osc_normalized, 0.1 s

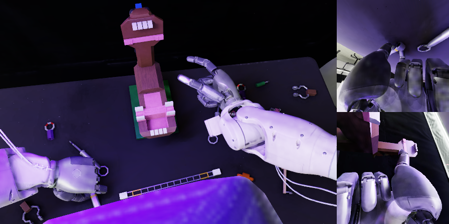R 566 -84 177, 42 91 5, -79 34 52, 94, tips -61 -40 194, -64 -156 199, -27 -77 97, -7 -80 92, 12 -87 82. L 318 204 10, -11 -4 -99, 32 -95 0, 14, tips -45 79 187, -43 108 192, -27 81 96, -7 82 90, 12 88 79. Camera 173 13 798, 42 -6 -91, -13 -99 0

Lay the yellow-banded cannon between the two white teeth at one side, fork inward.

[0.000, 0.000, 0.000, 0.000, 0.000, 0.000, -1.00, 0.000, 0.000, 0.000, 0.000, 0.000, 0.000, 0.000, 0.000, 0.000, 0.000, 0.000, 0.000, 0.000, 0.000, 0.000, -0.003, 0.003, 0.075, 0.000, 0.000, 0.000, 0.91, 0.000, 0.000, 0.000, 0.000, 0.000, 0.000, 0.000, 0.000, 0.000, 0.000, 0.000, 0.000, 0.000, 0.000, 0.000]
